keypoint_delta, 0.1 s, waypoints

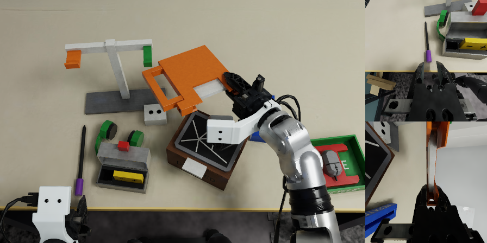R 88 507 354, -51 22 83, -6 -97 22, 18. L -220 640 150, -4 57 82, 100 2 3, 29. Camera 677, 0 89 46, 100 0 0

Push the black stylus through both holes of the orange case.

R490507506503486504504521497 L499509496497497504488497499
